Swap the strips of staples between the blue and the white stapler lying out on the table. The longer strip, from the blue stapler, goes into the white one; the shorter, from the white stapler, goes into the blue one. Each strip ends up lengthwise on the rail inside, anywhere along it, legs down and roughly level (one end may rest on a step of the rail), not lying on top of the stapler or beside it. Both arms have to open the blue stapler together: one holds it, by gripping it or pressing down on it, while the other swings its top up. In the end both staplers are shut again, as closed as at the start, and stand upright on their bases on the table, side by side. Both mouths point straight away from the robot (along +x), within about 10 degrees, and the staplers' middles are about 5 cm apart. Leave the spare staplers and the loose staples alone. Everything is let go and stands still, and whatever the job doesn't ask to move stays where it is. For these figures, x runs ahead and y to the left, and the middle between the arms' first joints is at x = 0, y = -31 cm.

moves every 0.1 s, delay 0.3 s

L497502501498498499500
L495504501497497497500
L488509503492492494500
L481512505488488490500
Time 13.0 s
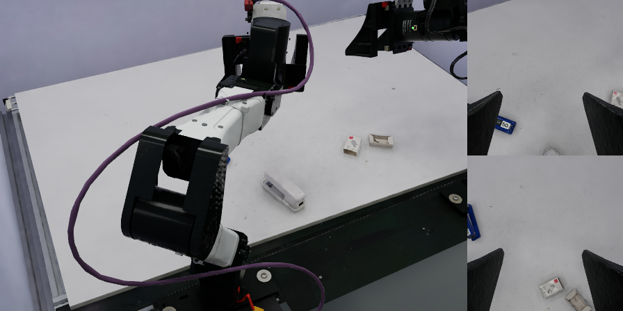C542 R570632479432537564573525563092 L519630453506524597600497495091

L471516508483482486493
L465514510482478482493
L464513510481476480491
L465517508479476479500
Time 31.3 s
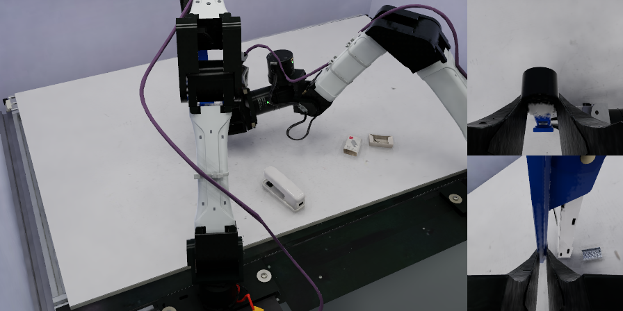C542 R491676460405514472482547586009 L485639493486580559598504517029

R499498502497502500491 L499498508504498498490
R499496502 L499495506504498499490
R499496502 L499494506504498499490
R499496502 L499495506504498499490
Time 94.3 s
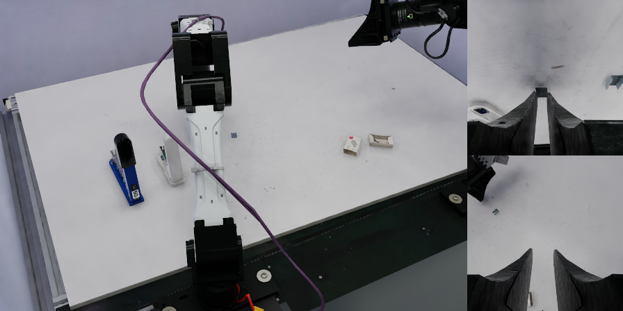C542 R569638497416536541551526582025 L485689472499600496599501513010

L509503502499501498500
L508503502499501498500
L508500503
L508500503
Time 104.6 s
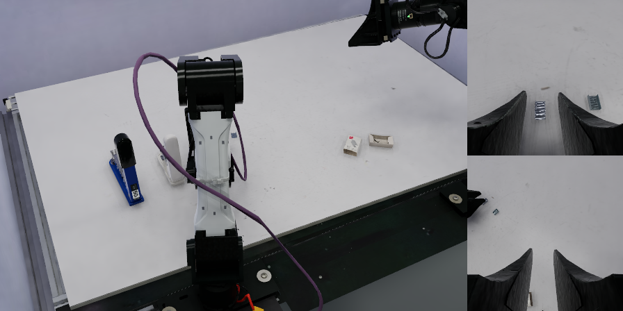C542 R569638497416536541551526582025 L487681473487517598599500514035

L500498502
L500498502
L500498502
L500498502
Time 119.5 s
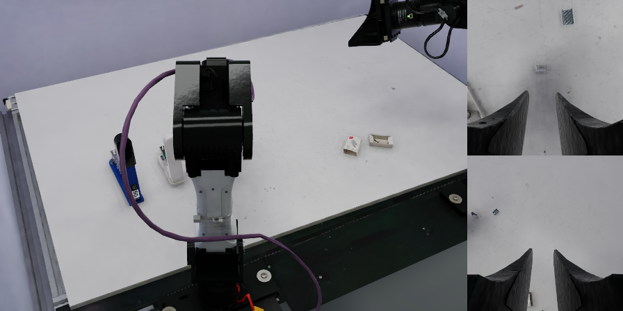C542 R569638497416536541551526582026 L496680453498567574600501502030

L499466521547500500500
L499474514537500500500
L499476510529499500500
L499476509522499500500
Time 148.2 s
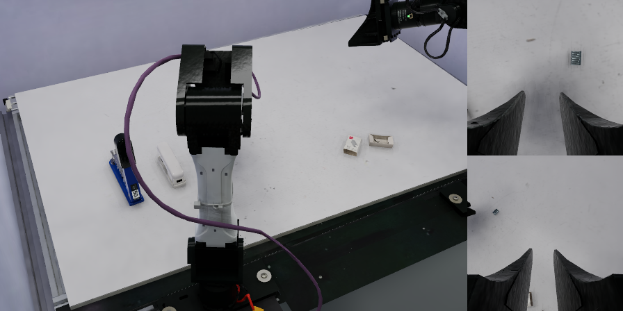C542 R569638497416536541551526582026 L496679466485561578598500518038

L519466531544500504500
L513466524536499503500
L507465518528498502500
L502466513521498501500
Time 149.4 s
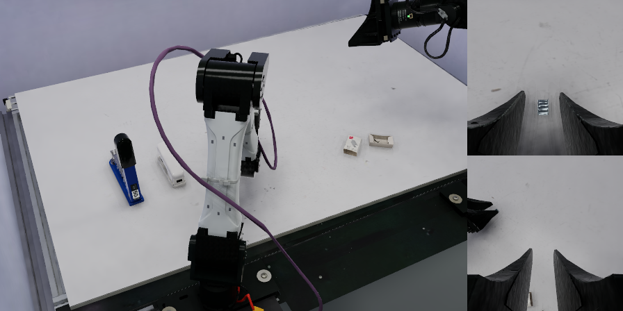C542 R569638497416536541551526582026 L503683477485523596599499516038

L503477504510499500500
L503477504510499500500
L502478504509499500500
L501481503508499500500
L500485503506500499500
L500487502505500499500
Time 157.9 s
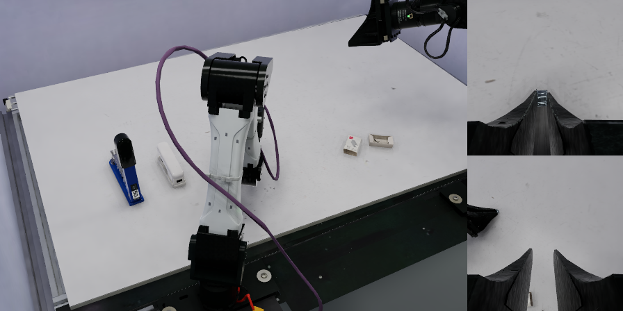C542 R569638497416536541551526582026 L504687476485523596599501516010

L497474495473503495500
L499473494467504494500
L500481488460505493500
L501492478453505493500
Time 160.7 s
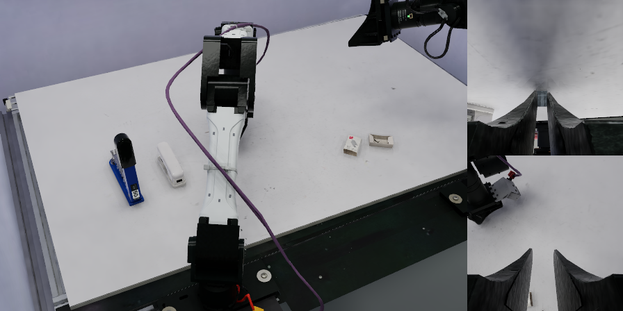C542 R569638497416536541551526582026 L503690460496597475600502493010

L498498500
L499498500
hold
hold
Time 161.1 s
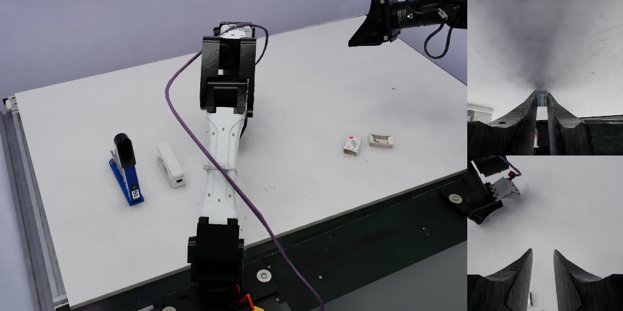C542 R569638497416536541551526582026 L503690460498597474600500494010

hold
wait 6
L501499500501500501520
L501499500500500501520
L500499500500500501516
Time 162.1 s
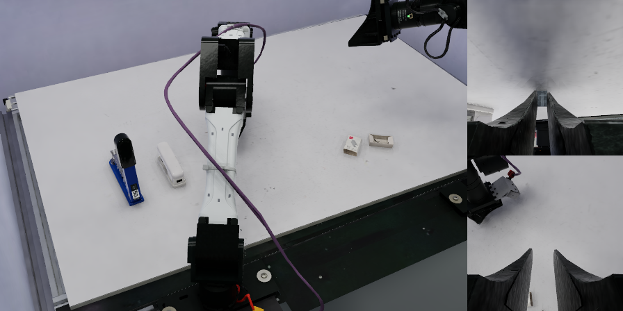C542 R569638497416536541551526582026 L503690460498597474600500494010

hold
hold
hold
hold
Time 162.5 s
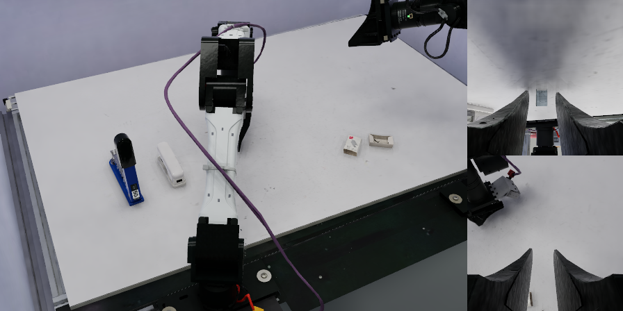C542 R569638497416536541551526582026 L503689461498597475600500494029

L500498499
L501496500501500500500
L501491501503500500500
L501486503505500500500
L501479503511500500500
L501472503518500499500
L500466502528500499500
L501460508538500498500
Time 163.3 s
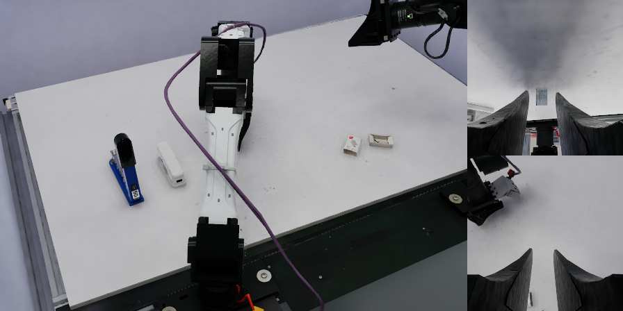C542 R569638497416536541551526582026 L503689461498597475600500494029

L501462513546500498500
L501466518550500498500
L501473522552500497500
L501476525553500497500
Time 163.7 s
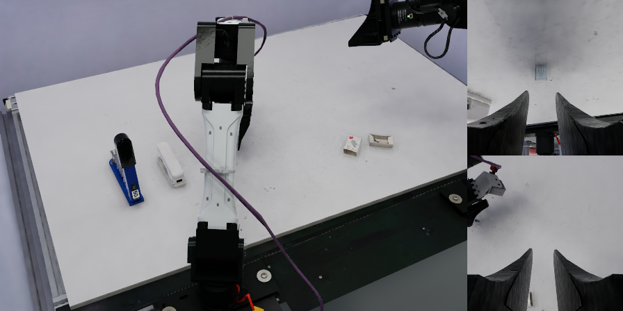C542 R569638497416536541551526582026 L503680454499600495600500494029

L501479529554500497500
L501478532555500497500
L501477535556500497500
L502475536557499497500
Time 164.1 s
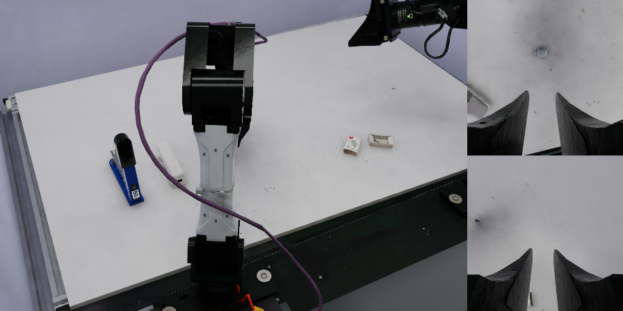C542 R569638497416536541551526582026 L503676452501595530600501494029

L502472536558500496500
L501467535560500496500
L502462534559500496500
L502458531560500496500
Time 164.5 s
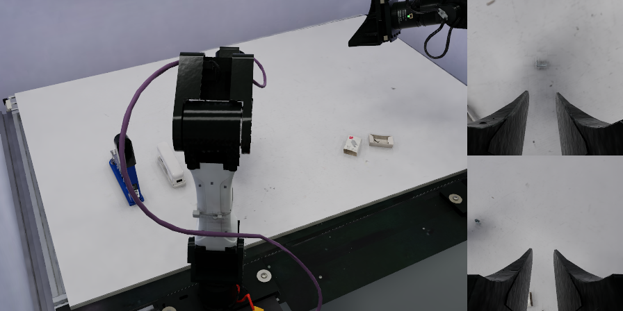C542 R569638497416536541551526582026 L503679452503574568600501494029

L501460527554500497500
L501467521548500497500
L500474514538500497500
L500476510530500498500
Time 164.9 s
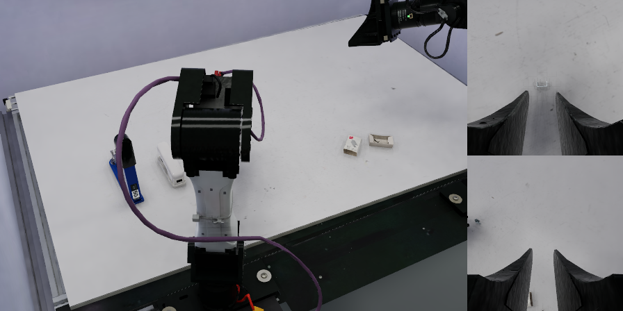C542 R569638497416536541551526582026 L503679457504547588600501495029

L500476508523500498500
L500476508518500498500
L500475506515500498500
L500481503511500499500
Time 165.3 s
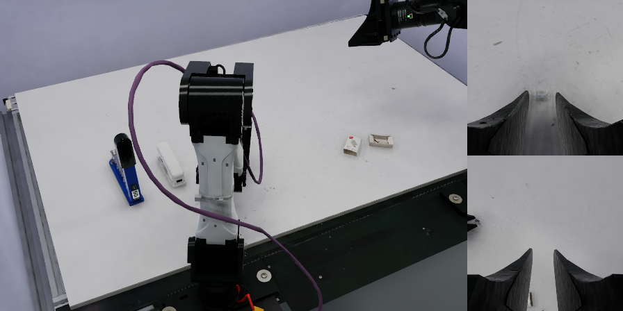C542 R569638497416536541551526582026 L503684459505533594600501495029

L500481501510500499500
L500482500509499499500
L500483500509500499500
L500484499508500499500
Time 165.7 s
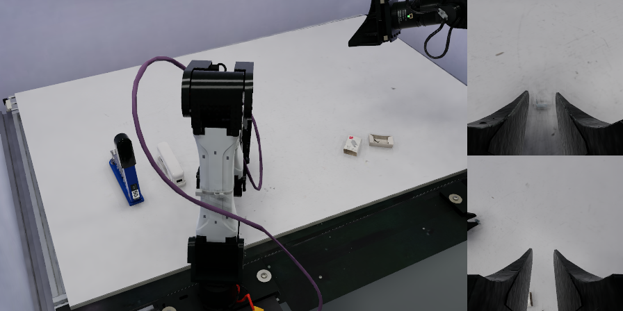C542 R569638497416536541551526582026 L503682460505528596600501495029

L500484499508500499500
L500485499508499499500
L500485499508499499500
L500485499508499499500
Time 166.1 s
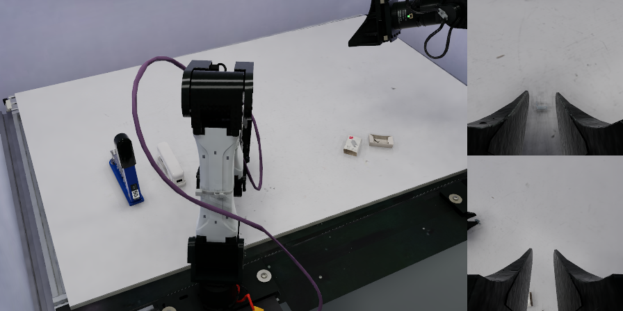C542 R569638497416536541551526582026 L503682461505527596600501495029

L500486499507500499500
L500486498507500499500
L500486499507500499500
L500485500507500499500
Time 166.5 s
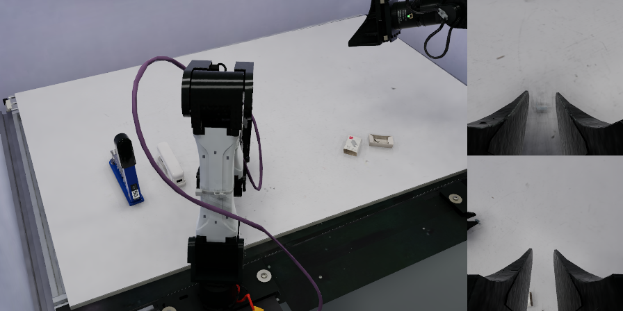C542 R569638497416536541551526582026 L503681460505526596600501495029

L500485501507500499500
L500486501507500499500
L500485501507499499500
L500485501507499499500
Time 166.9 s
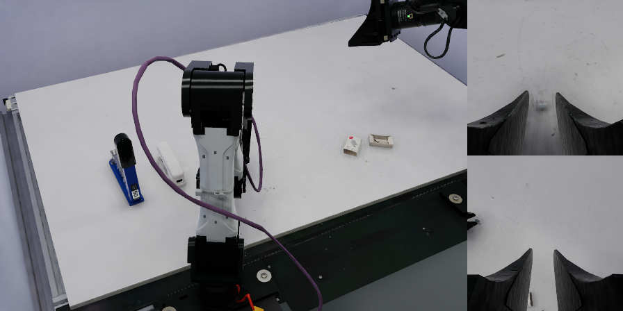C542 R569638497416536541551526582026 L503681460505526596600501495029

L500486501507500499500
L500486500507500499500
L500486501507500499500
L500486500507500499500
L500487500506499499500
L500487500506499499500
L500487500506499499500
L500488500506500499500
L500489500506500499500
L500491500505500499500
L500494500504500499500
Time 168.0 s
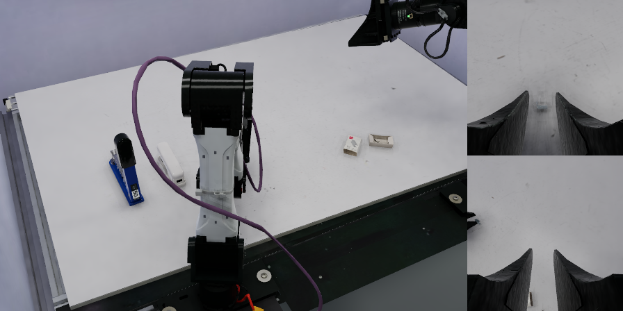C542 R569638497416536541551526582026 L503681460505526597600501495029

L500499498502500499500
L499502498501500499500
L499503497500499499500
L499502498
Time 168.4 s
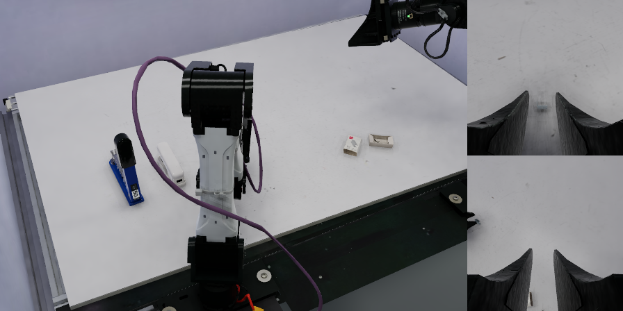C542 R569638497416536541551526582026 L503681460505525597600501495029

L499501498
L499503497501499499495
L499502498501500499495
L499498499
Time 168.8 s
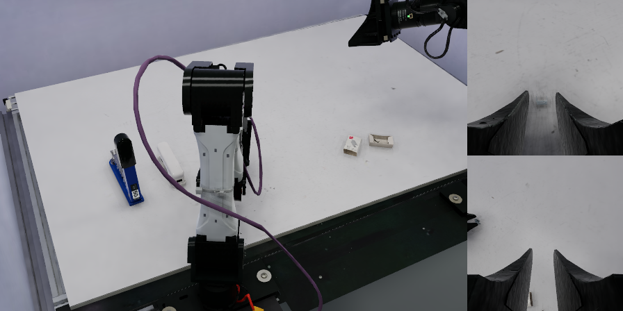C542 R569638497416536541551526582026 L503683459505528596600501495029

L499495500
L499494501503499499500
L499492501504499499500
L499492501504499499500
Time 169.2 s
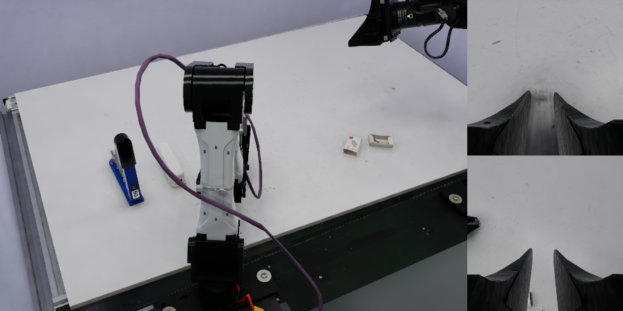C542 R569638497416536541551526582026 L503687458505531595600501495025

L499492501504499499500
L499492501504500499500
L499492501504500499500
L499492501504500499500
L499492501504499500500
L499492501504499499500
L499493501503499500500
L499493501503500499500
L499494501
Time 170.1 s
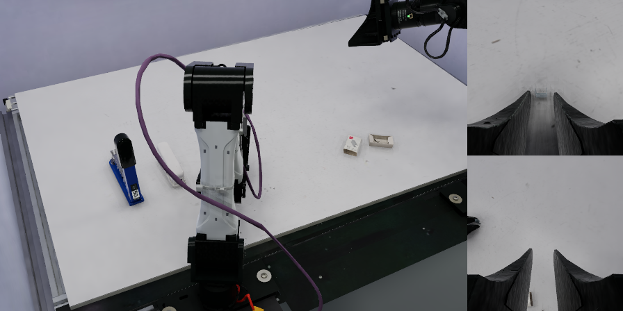C542 R569638497416536541551526582026 L503686458505530595600501495025

L499494501
L499494501
L499494501
L499494501
L499493501503499500500
L499494501
L499494501
L499494501
L499495501
L499495501
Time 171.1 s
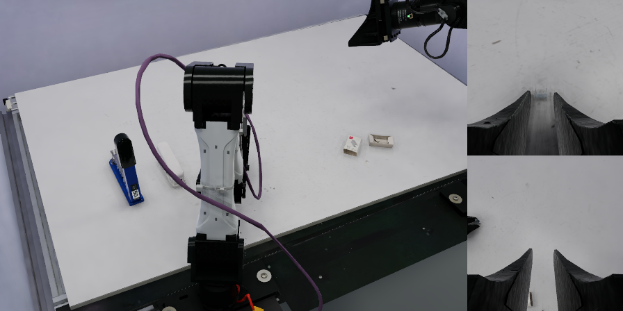C542 R569638497416536541551526582026 L503686458505530595600501495025

L499495501
L499495501
L500497500501500500495
L500500500500500500495
L500501500499500500495
L500501500499500500495
L500501500500500500495
L500501500500500500495
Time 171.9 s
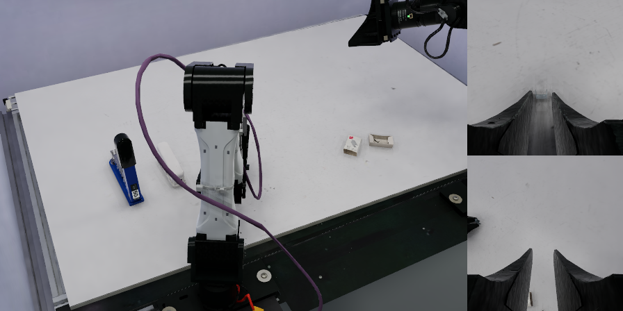C542 R569638497416536541551526582026 L503686458505529596600501495021

L499501500500500500495
L499501500499500500495
L499501500499500500495
L499501500499500500495
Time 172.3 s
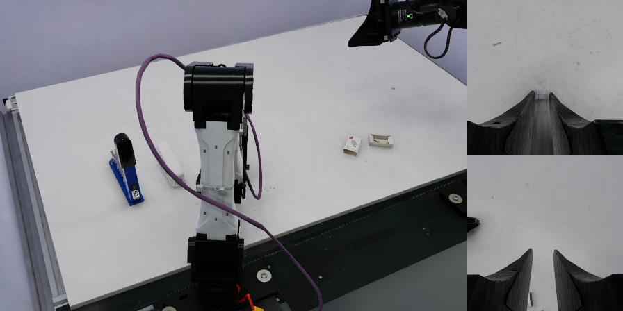C542 R569638497416536541551526582026 L503686458505529596600501495014

L500501500499500500495
L500502500499500500495
L499501500499500500495
L499501500499500500495
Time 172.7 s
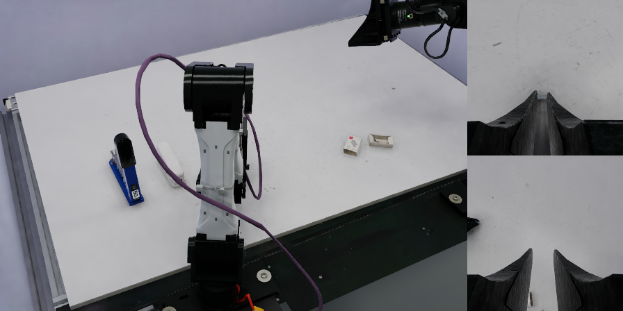C542 R569638497416536541551526582026 L503686458505529596600501495010

L500501500499500500508
hold
hold
hold
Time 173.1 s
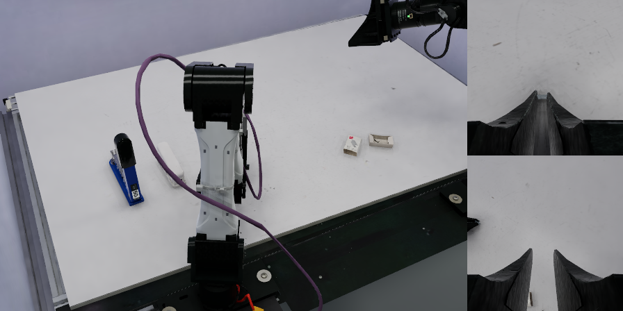C542 R569638497416536541551526582026 L503686458505529596600501495010

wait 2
L500499500500500500500
L500497501
L498490503501499500500
L497484504
L490478508496497499500
L483474512491495499500
L474475515480493498500
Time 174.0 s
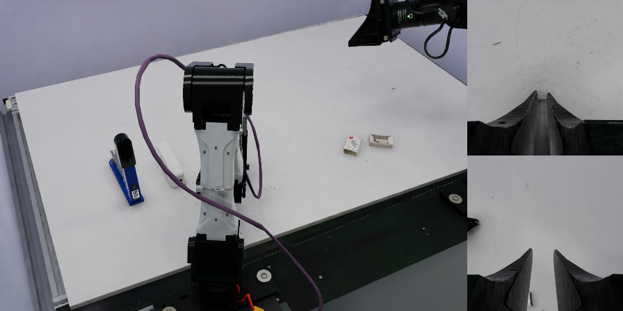C542 R569638497416536541551526582026 L503685458505530595600501495010

L470483513469492497500
L468498506457491496500
L468511497449491495500
L468519487445491493500
